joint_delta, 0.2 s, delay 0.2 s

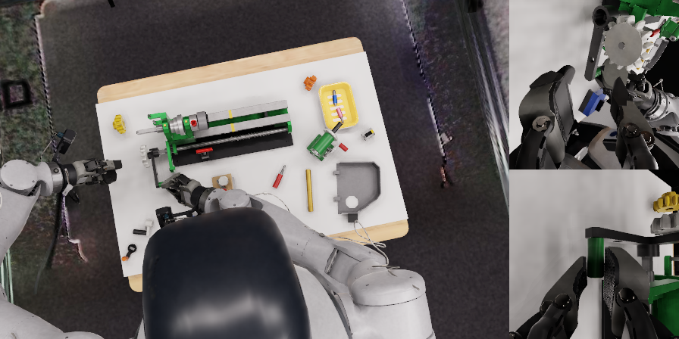R joints -73 -83 34 -73 -133 -13 7, 354 146 45, 49 70 -52, 73 0 69, 14. L joints 25 -38 10 -58 -55 -18 -54, 414 264 109, 10 -76 -64, 23 -61 76, 28. Camera 155 -49 1361, 14 -3 -99, -20 -98 0

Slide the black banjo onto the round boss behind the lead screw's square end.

R494520507482506496495486 L500500500500500500500501
